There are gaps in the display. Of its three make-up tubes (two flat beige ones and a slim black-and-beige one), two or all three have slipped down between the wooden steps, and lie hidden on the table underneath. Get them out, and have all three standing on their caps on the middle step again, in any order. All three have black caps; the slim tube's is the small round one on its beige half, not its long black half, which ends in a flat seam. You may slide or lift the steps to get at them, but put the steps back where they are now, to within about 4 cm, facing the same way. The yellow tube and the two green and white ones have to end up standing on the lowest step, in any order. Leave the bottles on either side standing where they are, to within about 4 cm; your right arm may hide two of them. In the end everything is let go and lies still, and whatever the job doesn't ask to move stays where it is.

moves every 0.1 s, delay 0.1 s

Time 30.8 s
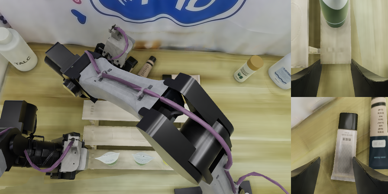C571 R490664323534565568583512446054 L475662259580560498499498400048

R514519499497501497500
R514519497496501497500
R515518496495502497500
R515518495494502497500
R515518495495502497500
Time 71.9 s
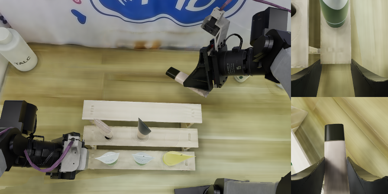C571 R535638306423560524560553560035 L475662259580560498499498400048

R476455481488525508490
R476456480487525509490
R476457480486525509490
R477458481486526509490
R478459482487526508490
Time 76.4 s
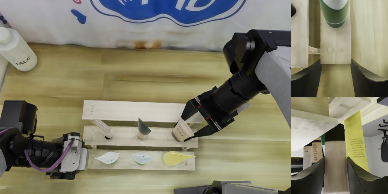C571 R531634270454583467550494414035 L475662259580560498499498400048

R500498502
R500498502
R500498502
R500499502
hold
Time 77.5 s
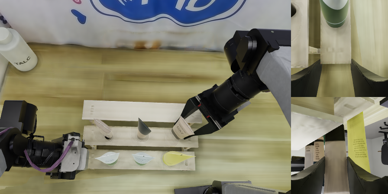C571 R531634272454584471550498414035 L475662259580560498499498400048

R500510496
R500511493496500500490
R500512492495500500490
R500510491495500500490
R500508492495500500490
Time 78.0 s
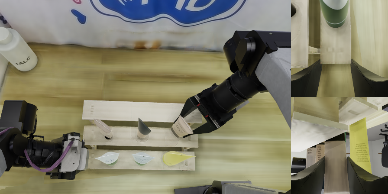C571 R531635273454585473550499414035 L475662259580560498499498400048

R500507492495500500490
R500507492495500500504
R500507492495500500490
R500507492495500500493
R500505494496500500493
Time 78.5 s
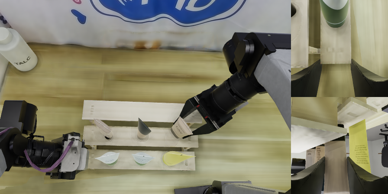C571 R531636272454584471550498414035 L475662259580560498499498400048

R500503497497500500493
R500502499
R500502499
hold
hold
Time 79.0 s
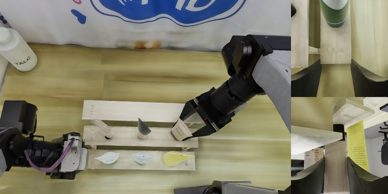C571 R531637271454583469550496414035 L475662259580560498499498400048

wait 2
R500501500
R500502500
R500502500500500499518
R500502500500500499518
R501502500500500499513
hold
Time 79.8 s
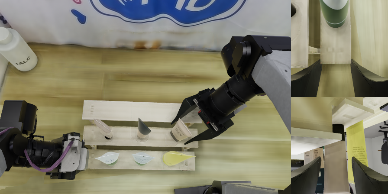C571 R531637271454583469550496414052 L475662259580560498499498400048

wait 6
R505497503501500498500
R509493506502500496500
R517485514506499493507
R524478520509498490507
R525480523514494488506
R523485521516491487500
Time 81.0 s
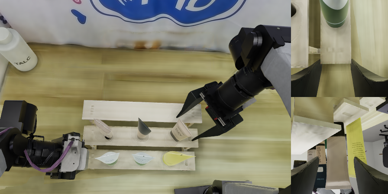C571 R535633274459587473549496413059 L475662259580560498499498400048

R520492517518487486500
R517494514519485485500
R517493514521484485505
R517488516523483485505
R523478521523482485505
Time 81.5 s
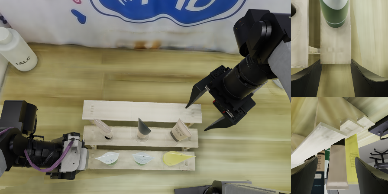C571 R542633281479597487562503421065 L475662259580560498499498400048

R528470524523482485500
R534461528523481485500
R538457528522481485500
R537457525522481484505
R535462521520481484505
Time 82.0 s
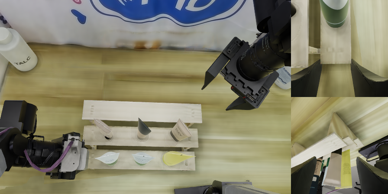C571 R553622292495599511577511437069 L475662259580560498499498400048

R529467517519481483505
R526468516521481483500
R523469512521482483500
R521468510520483483500
R518473506516487486500
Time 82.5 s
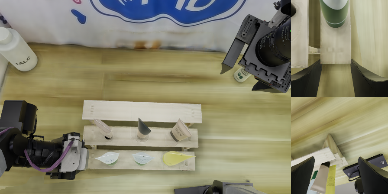C571 R561614299507594534590508457074 L475662259580560498499498400048

R515479504511490488500
R510486501507493492500
R507489499504495494500
R505490498504497496500
R504490497504498497500
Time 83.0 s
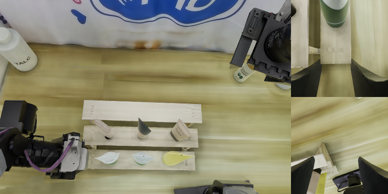C571 R564611301512590541594504465074 L475662259580560498499498400048

R503490497504498497500
R503490498504498497500
R502492498503499498500
R502495500
R501497501
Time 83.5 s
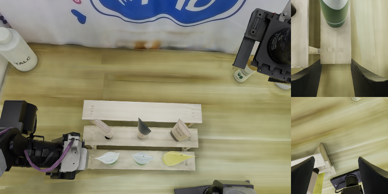C571 R565609300513589544594503466074 L475662259580560498499498400048

R500498501
R500498501
R500498501
R500498501
R499498501
R500498501
R500498501
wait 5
L500500501
L500500502
L500500504
L500500506
L500500508
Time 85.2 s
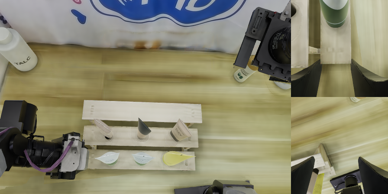C571 R565609300513589544594503467074 L475662259580560498499498400048

L500500510
L500500513
L499500515
L499500518
L498500519
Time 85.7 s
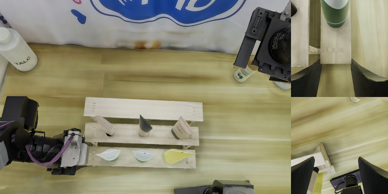C571 R565609300513589544594503467074 L475662262581559496498497400048

L498500521
L497500522501499503490
L497500523501499503490
L496500523501499503490
L496500523501499503490
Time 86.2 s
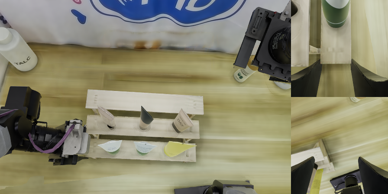C571 R565609300513589544594503467074 L476662267581558496497496400048

L497500523501499503490
L497500523502499503490
L497500523502498503490
L496500524502498503490
L496500525502499503490
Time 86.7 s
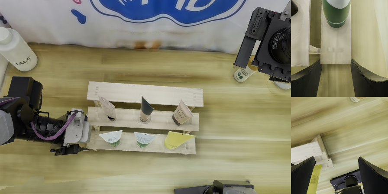C571 R565609300513589544594503467074 L476662273581558496498496400048

L496500525502499503490
L496500524502499503490
L497500524502499503490
L497500525502499503490
L497500525502499503490
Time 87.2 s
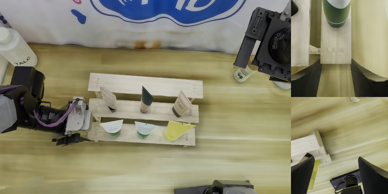C571 R565609300513589544594503467074 L476662279581558495497495400048

L496500525502499503490
L496500524502499503490
L496500524502500503490
L497500524502500503490
L497500524502500503490
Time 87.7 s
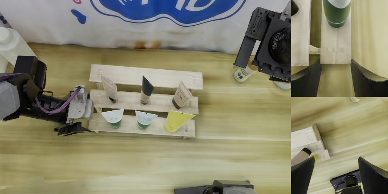C571 R565609300513589544594503467074 L476662285581558495497495400048

L497500523502500503490
L496500523502499503490
L496500523502499503490
L497500523502499503490
L497500524502500503490
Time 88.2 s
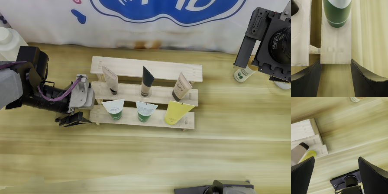C571 R565609300513589544594503467074 L476662291581559495497495400048

L497500524502500503490
L497500524502500503490
L497500523502500503490
L497500523502499502490
L497500523503499502490
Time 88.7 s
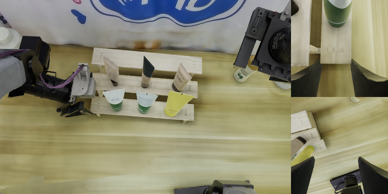C571 R565609300513589544594503467074 L476662297581559494497495400048

L497500518502500502490
L497500518502500502490
L497500518502500503490
L497500517503500503490
L497500516503499503490
